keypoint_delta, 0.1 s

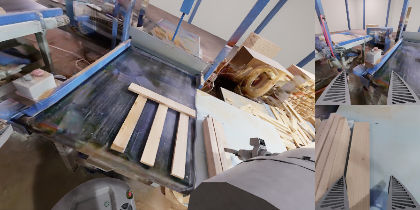R 684 587 328, 7 86 50, 99 1 -16, 119. L -344 418 165, -33 38 87, 93 0 36, 119. Base. Head -29 51. Camera 613, 24 69 68, 94 -33 0

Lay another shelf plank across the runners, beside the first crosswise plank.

R497502499496501500505500500 L500500500
